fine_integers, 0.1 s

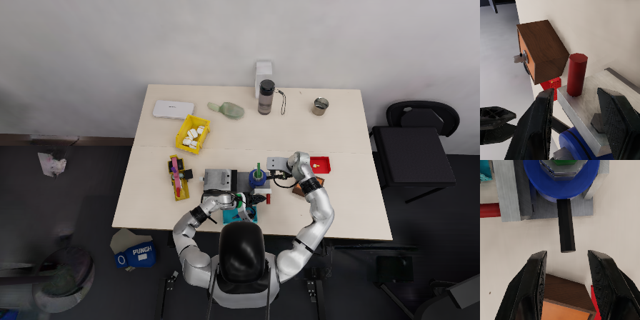R 351 -161 142, 8 31 -95, 99 -12 4, 33. L 260 -86 86, 13 -86 -49, 3 50 -87, 34. Camera 2 0 1058, 41 0 -91, -4 -100 -2
35122,-16080,14178,-21860,-19568,-4007,3278,25998,-8557,8644,-637,26095,-15119,3437

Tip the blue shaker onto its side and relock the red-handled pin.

35458,-16471,13887,-21364,-19763,-3993,3424,25996,-8535,8630,-643,26101,-15114,3396
